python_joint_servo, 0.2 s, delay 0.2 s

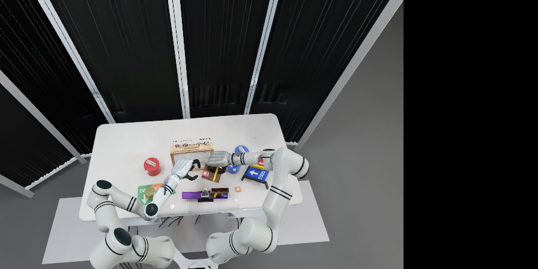R joints 74 -52 -12 -88 -123 51 39, 351 -133 164, -45 12 -88, 34 94 -4, 7, tips -13 100 102, -31 110 130, -29 87 77, -41 86 60, -60 81 54. L joints -56 -95 -20 -122 38 76 47, 351 -42 190, -11 -82 -56, 89 -33 31, 34, tips 18 93 114, 42 121 139, 36 84 80, 49 85 63, 64 81 53. Camera -121 -46 1233, 55 -2 -83, -6 -100 -1
right.servo_j([1.285, -0.910, -0.215, -1.529, -2.155, 0.890, 0.689])
right.gripper.move(0.007)
right.move_thumb(-0.013, 0.100, 0.102)
right.move_index(-0.031, 0.110, 0.130)
right.move_middle(-0.029, 0.087, 0.077)
right.move_ring(-0.041, 0.086, 0.060)
right.move_little(-0.060, 0.081, 0.054)
left.servo_j([-0.986, -1.654, -0.350, -2.126, 0.665, 1.321, 0.824])
left.gripper.move(0.034)
left.move_thumb(0.018, 0.093, 0.114)
left.move_index(0.042, 0.121, 0.139)
left.move_middle(0.036, 0.084, 0.080)
left.move_ring(0.049, 0.085, 0.063)
left.move_little(0.064, 0.081, 0.053)

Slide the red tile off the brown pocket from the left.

right.servo_j([1.287, -0.910, -0.215, -1.527, -2.155, 0.890, 0.689])
right.gripper.move(0.000)
right.move_little(-0.060, 0.081, 0.055)
left.servo_j([-0.998, -1.719, -0.336, -2.039, 0.708, 1.299, 0.811])
left.gripper.move(0.039)
left.move_thumb(0.017, 0.093, 0.114)
left.move_index(0.042, 0.120, 0.139)
